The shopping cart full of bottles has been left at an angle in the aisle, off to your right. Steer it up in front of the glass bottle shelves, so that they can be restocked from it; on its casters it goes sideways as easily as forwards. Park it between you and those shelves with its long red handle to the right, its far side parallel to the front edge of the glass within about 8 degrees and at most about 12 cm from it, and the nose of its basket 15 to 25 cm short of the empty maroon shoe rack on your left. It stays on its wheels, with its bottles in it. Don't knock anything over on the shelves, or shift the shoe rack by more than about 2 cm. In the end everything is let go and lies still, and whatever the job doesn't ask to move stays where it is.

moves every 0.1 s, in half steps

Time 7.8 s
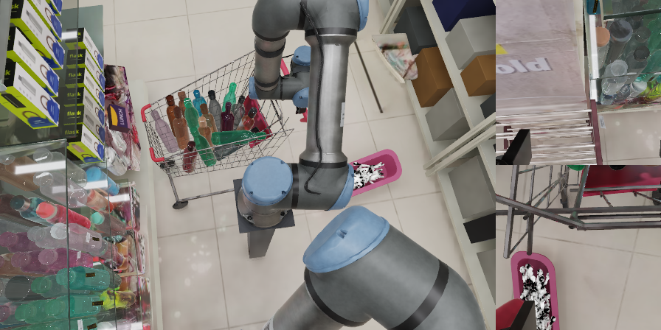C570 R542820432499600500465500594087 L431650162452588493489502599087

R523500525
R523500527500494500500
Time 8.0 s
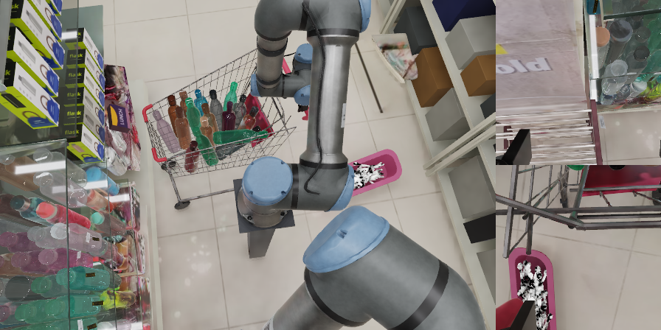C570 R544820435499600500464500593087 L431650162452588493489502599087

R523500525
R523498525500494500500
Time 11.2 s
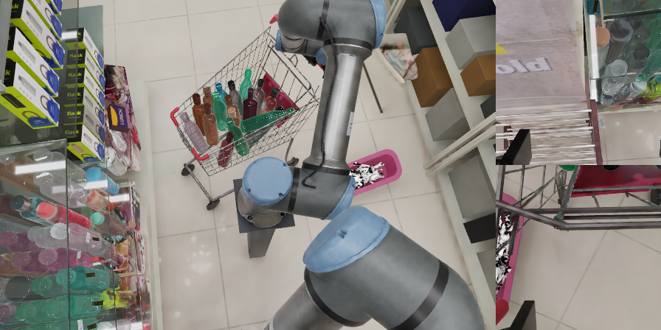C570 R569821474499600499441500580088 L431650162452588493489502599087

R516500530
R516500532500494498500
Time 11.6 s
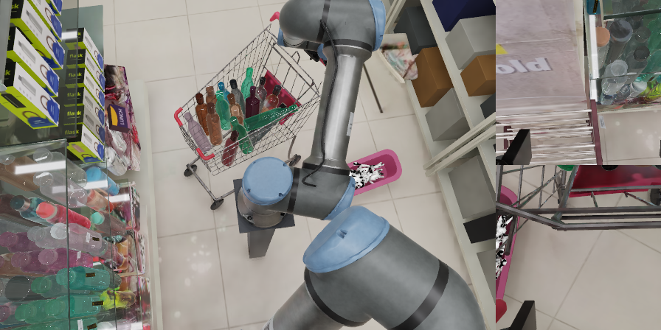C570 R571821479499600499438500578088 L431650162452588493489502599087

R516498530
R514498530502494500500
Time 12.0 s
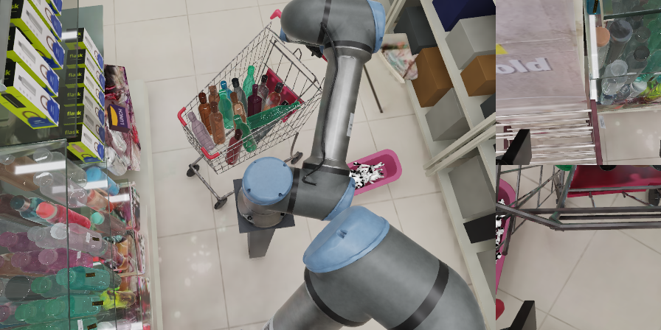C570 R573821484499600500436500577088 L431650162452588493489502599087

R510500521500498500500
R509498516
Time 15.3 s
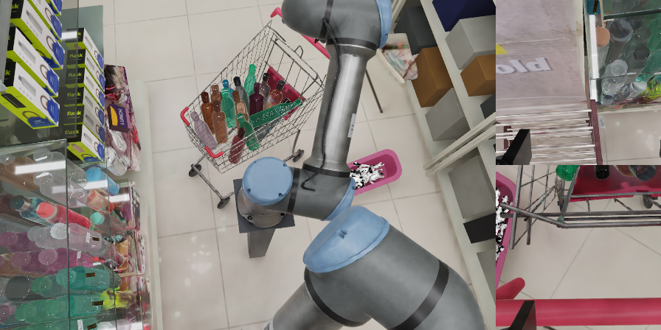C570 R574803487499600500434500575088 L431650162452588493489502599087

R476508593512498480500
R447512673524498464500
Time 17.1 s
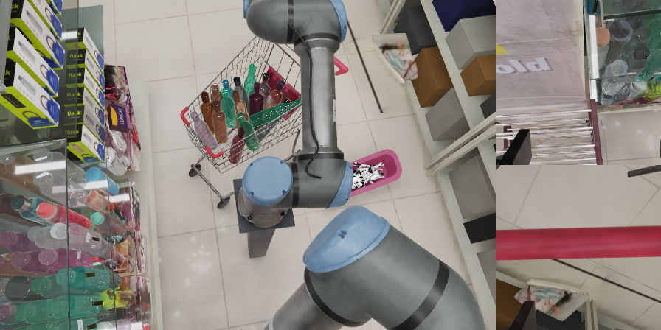C570 R556804530528593525435500576088 L431650162452588493489502599087

R490512516
R487518524
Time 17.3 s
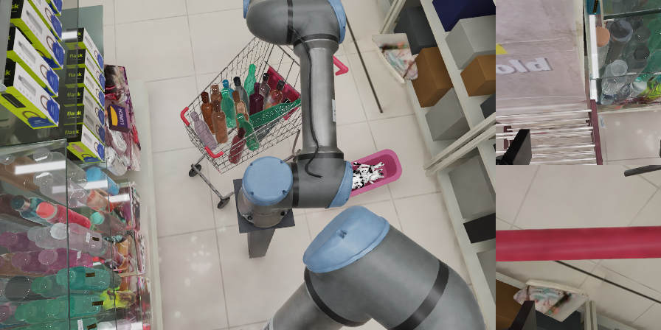C570 R555805531528593525435500576088 L431650162452588493489502599087

R487518522
R491522521
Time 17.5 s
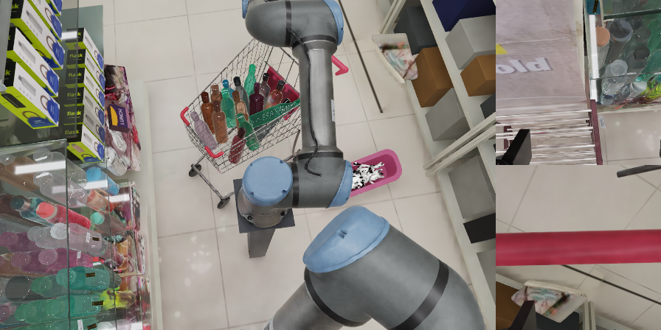C570 R554807533528593525435500576088 L431650162452588493489502599087

R492522519
R493526515
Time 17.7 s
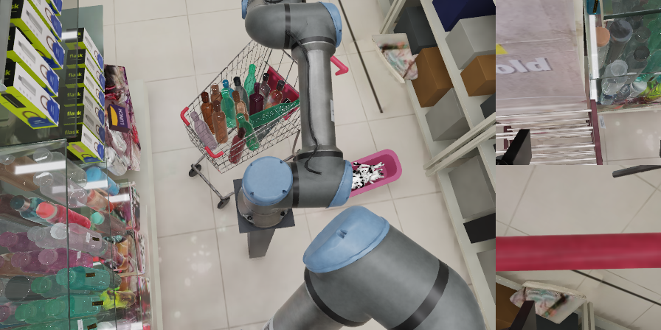C570 R554809535528593525435500576088 L431650162452588493489502599087

R496528511
R498528508
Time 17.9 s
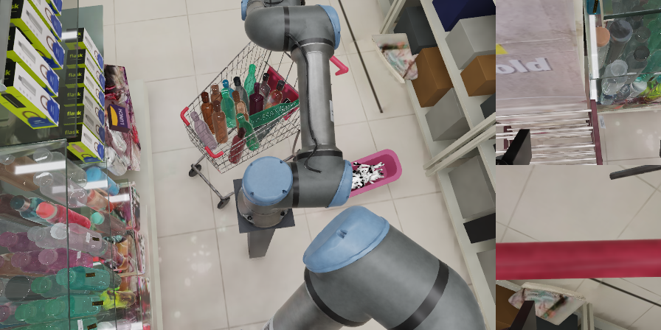C570 R553812535528593525435500576088 L431650162452588493489502599087

R499526506
R497522503
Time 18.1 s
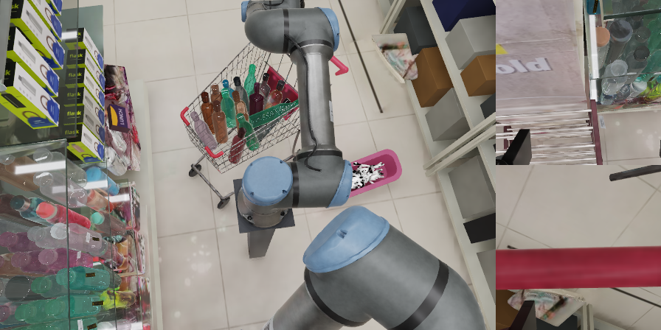C570 R553815536528593524435500576088 L431650162452588493489502599087

R498520502
R496512499
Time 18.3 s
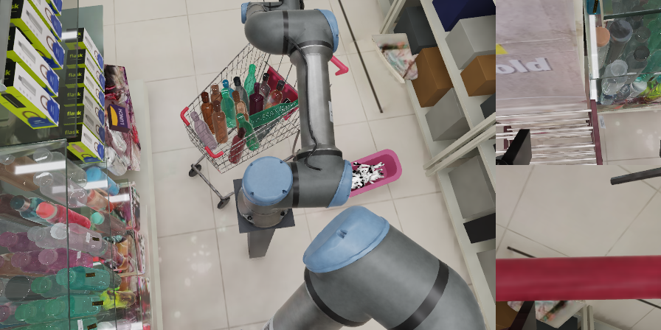C570 R553816536528593524435500576088 L431650162452588493489502599087

R494506499
R493500496
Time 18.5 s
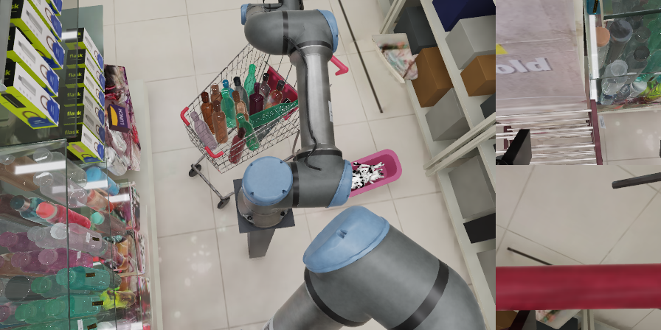C570 R553817535528593524435500576088 L431650162452588493489502599087

R494498499
R494496499498500500500
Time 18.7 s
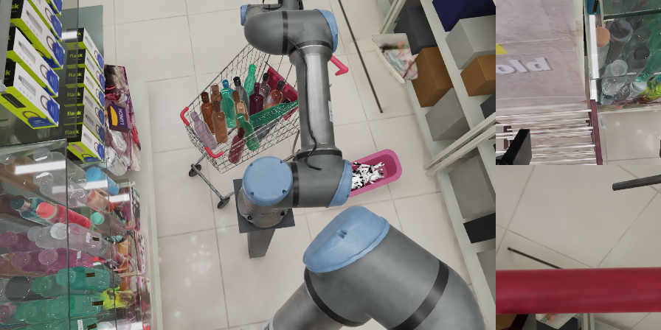C570 R553818535528593524435500576087 L431650162452588493489502599087

R492494500
R488494499
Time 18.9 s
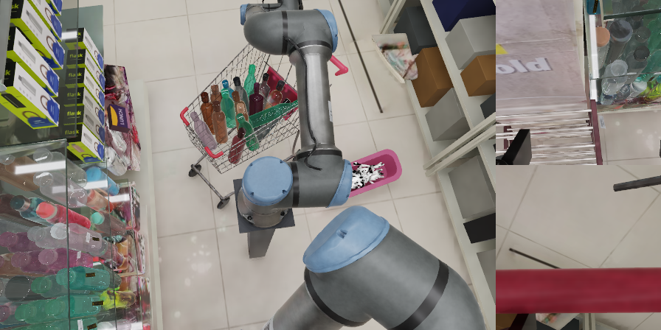C570 R552818535529593523435501576087 L431650162452588493489502599087

R486494499
R484496499500498502500
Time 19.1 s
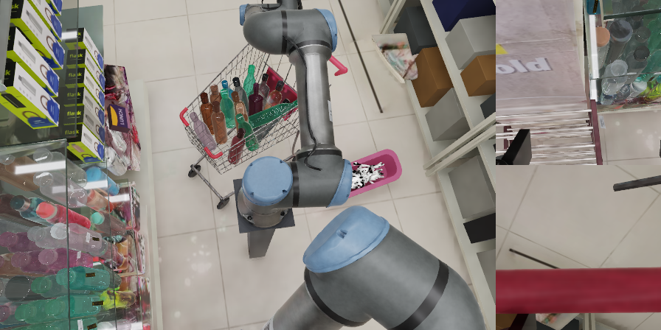C570 R551818534528593523435501576088 L431650162452588493489502599087

R482494498
R480494496
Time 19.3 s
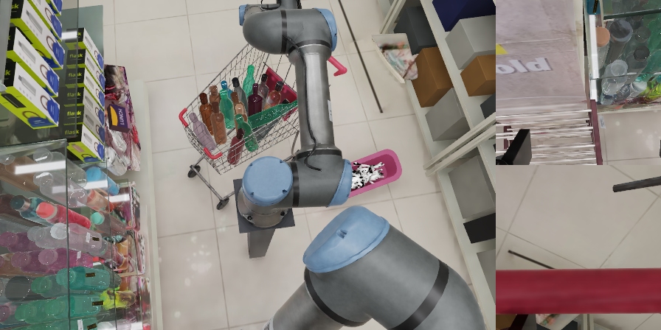C570 R550818534528593523435501576087 L431650162452588493489502599087

R478494495500498500500
R475494495500496502500
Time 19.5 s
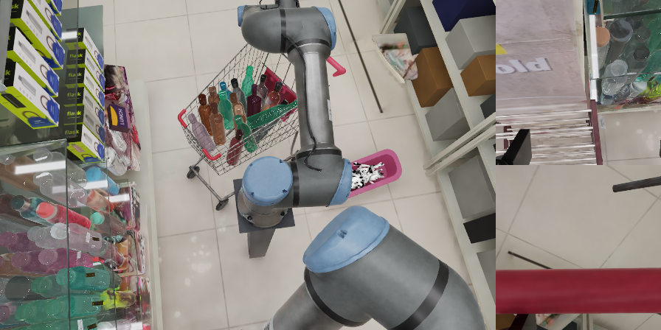C570 R549818533528593523434501575088 L431650162452588493489502599087

R475494495
R471494492
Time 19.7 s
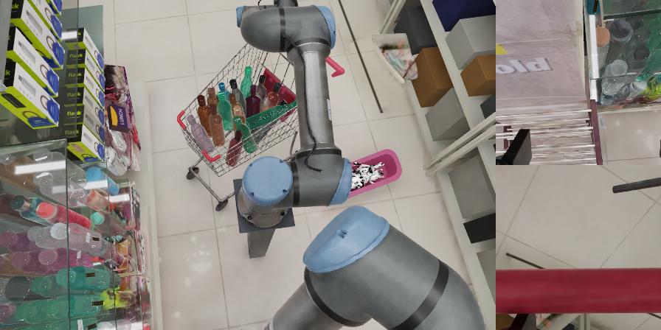C570 R547818532527593523433500575088 L431650162452588493489502599087

R469494491500496500500
R465494490
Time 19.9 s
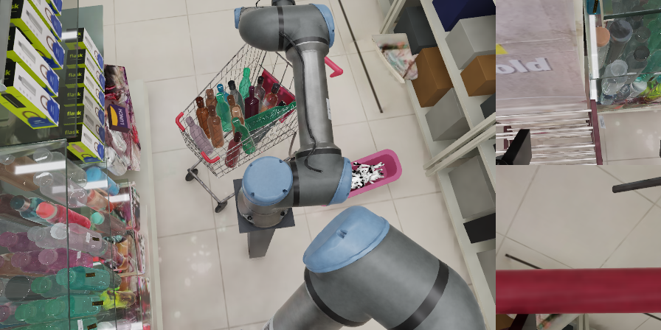C570 R544818531527593523433501574088 L431650162452588493489502599087

R465494490500494502500
R466494489
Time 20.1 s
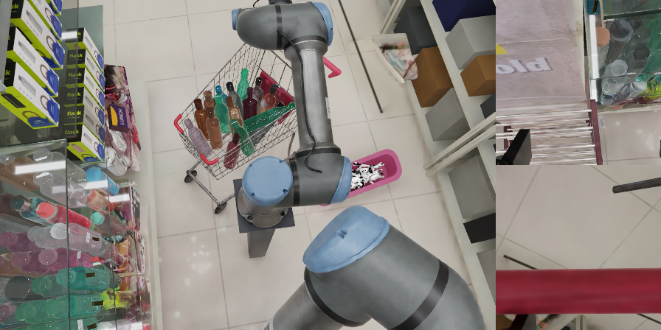C570 R542818530526594524432500573088 L431650162452588493489502599087

R466494489500494502500
R466494489
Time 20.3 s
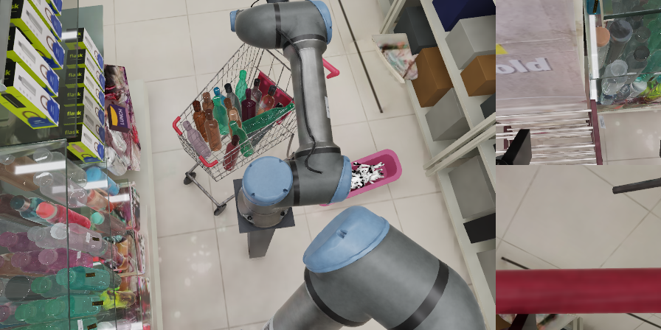C570 R539818529525594524431500572087 L431650162452588493489502599087

R463494490500494502500
R466494489
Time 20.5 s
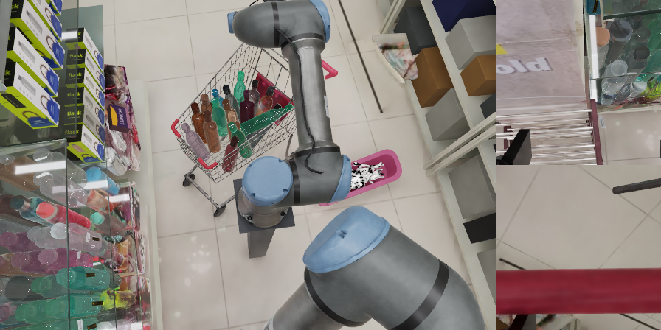C570 R536818527525594524430500571087 L431650162452588493489502599087

R466494489500496502500
R466494489498496502500
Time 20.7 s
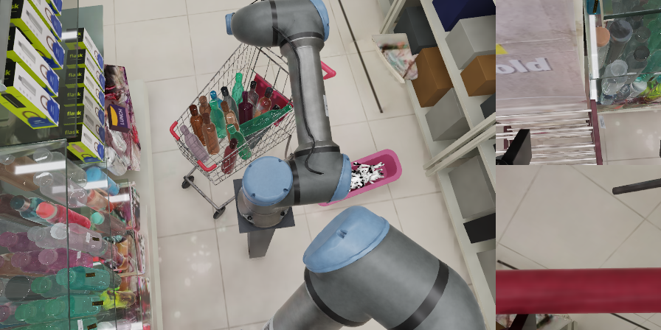C570 R533818526524594524429500570087 L431650162452588493489502599087

R466494489
R466494489500496502500
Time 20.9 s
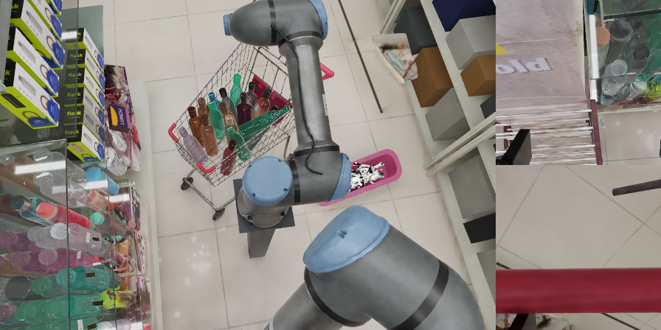C570 R531818525523594523428501570087 L431650162452588493489502599087

R466494489500494502500
R466496489
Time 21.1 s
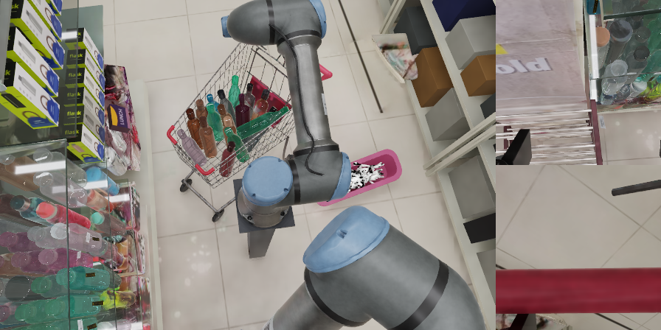C570 R528818524522595524427500568088 L431650162452588493489502599087

R466494489500494502500
R464494488
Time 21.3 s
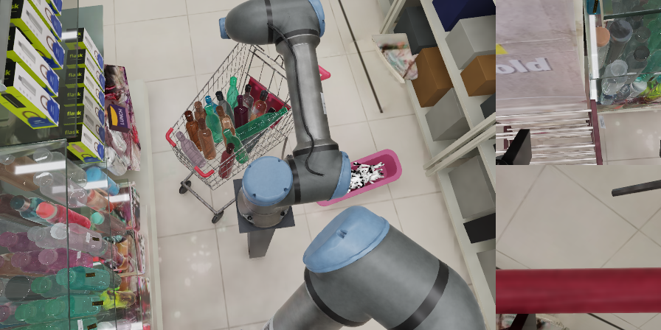C570 R525818522522595524426500567087 L431650162452588493489502599087

R466494489500496502500
R466494489498496502500
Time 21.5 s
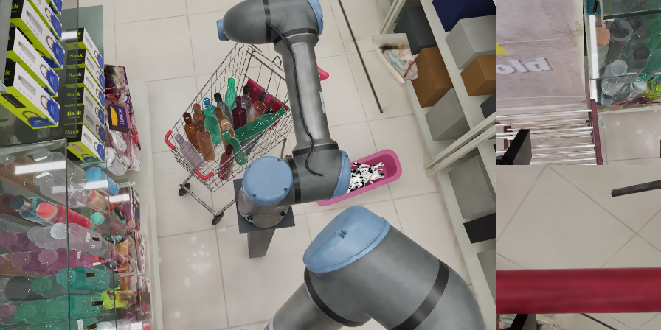C570 R523818521521595524425500567088 L431650162452588493489502599087

R468494487
R466494487498496502500
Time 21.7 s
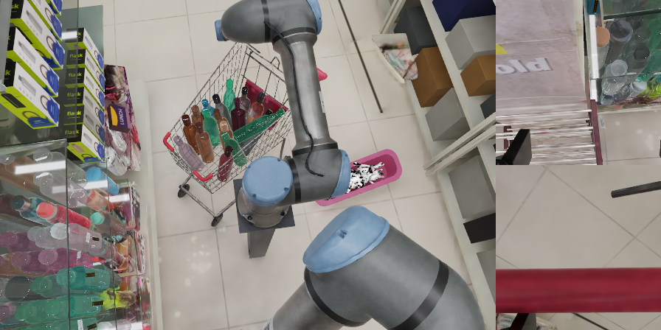C570 R520818520521595523425500566087 L431650162452588493489502599087

R464496486500494502500
R466496489
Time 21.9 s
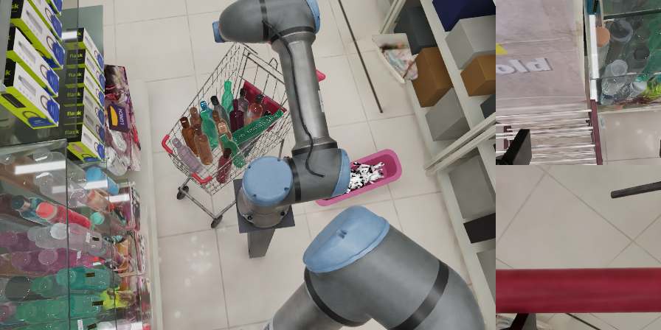C570 R517818518520595523424500565087 L431650162452588493489502599087

R466494487500494500500
R466494487
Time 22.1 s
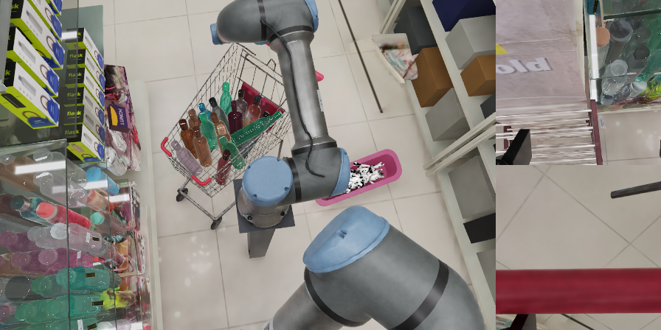C570 R515818517520595523423500564087 L431650162452588493489502599087

R466494487500496502500
R466494487500496502500
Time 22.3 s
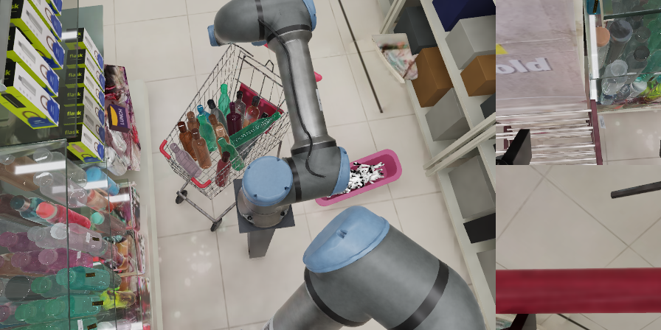C570 R512818515519595523422500563087 L431650162452588493489502599087

R466494487500496502500
R466494487498494502500
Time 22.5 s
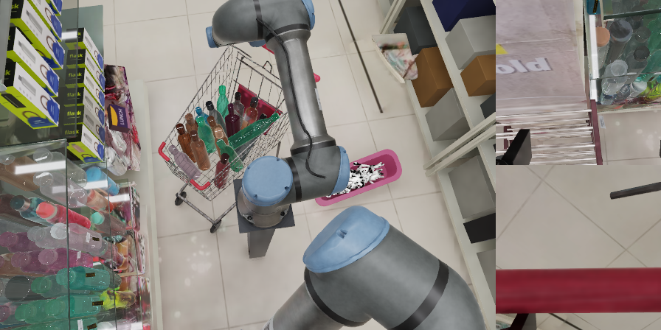C570 R509818514518596523421500562087 L431650162452588493489502599087

R466494487
R468494487500496502500
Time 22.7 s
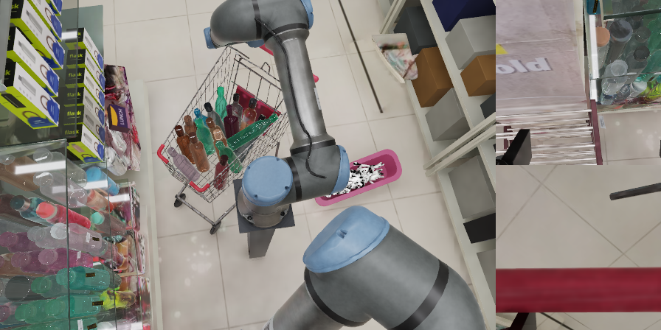C570 R507818513518596523420500560087 L431650162452588493489502599087

R466494487500496502500
R466496487
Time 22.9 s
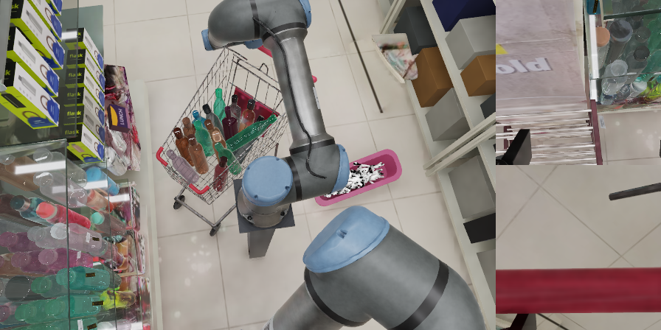C570 R504818511517596523420500560088 L431650162452588493489502599087

R466494487498496502500
R466494485500496500500
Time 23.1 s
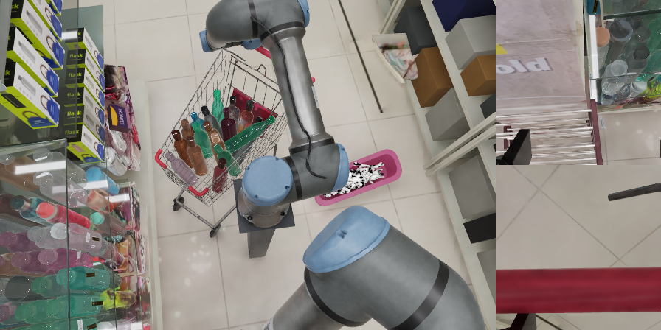C570 R502818510517596522419500559088 L431650162452588493489502599087

R466494485498494502500
R468494485
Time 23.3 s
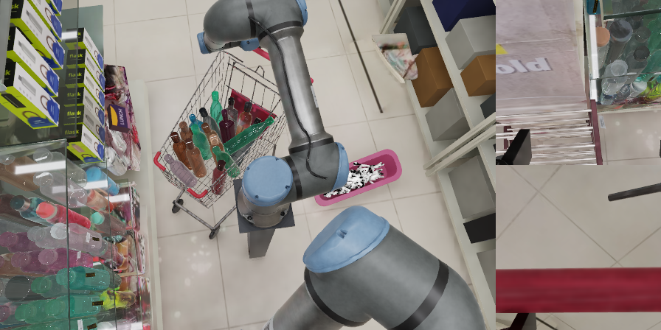C570 R499818508516596522418500558088 L431650162452588493489502599087

R468496487498494502500
R466496485
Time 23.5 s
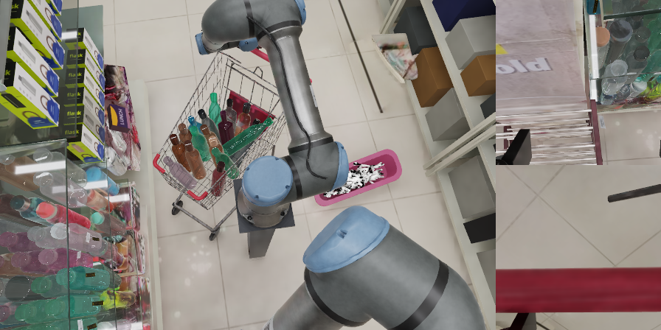C570 R497818507515596522417501556087 L431650162452588493489502599087

R466496485500494502500
R467494483
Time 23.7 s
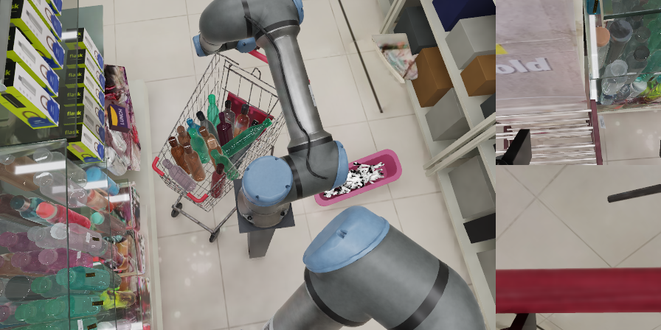C570 R494818505515596522417500555088 L431650162452588493489502599087

R468494485500496502500
R468494485500496500500
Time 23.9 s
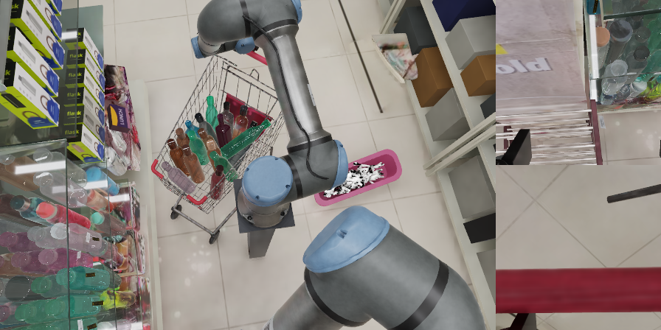C570 R492818504514597522416500554088 L431650162452588493489502599087

R466494487500494502500
R466494485
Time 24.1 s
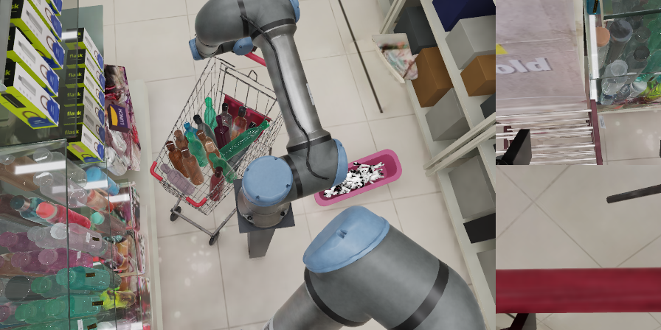C570 R489818502514597522415500553087 L431650162452588493489502599087

R466494485498496502500
R467494483498496500500
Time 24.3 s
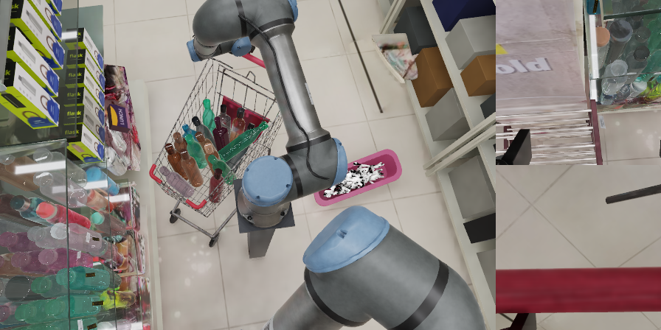C570 R486818500513597521415500552088 L431650162452588493489502599087

R468496485498494502500
R467496483
